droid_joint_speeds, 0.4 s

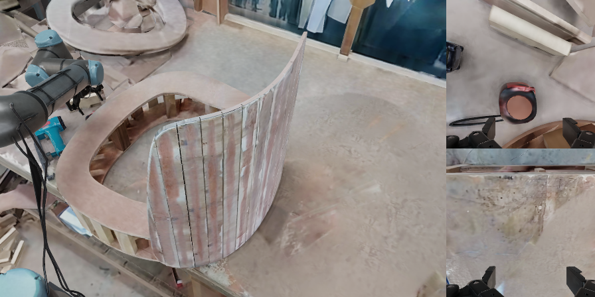R joints 45 -126 111 -94 -70 -40, 373 -505 411, 47 2 -88, 1 100 3, 87. L joints 115 -53 75 -116 -101 131, 629 835 98, 13 -15 -98, 95 -26 16, 84. Camera -33 -110 1095, 56 32 -77, 50 -87 0

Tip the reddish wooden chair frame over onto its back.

[0.00, 0.00, 0.00, 0.00, 0.00, 0.00, 0.00, 0.32, 0.21, -0.14, 0.37, -1.13, 1.28, 0.28]
